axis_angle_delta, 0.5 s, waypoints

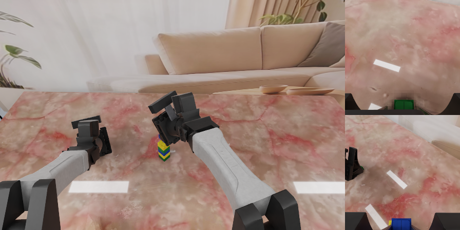R 523 12 133, 56 53 -64, 70 -72 1, 28. L 541 279 16, 71 25 -66, 33 -94 -1, 50. Camera 92 -17 709, 68 1 -73, 1 -100 0

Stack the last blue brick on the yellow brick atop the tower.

right position: -0.6 0.5 -1.1; rotation: 0.01 0.95 0.32 1.5; gripper: 1.8
left position: 0.0 0.0 0.0; rotation: 0.33 0.38 -0.86 0.3; gripper: 5.0
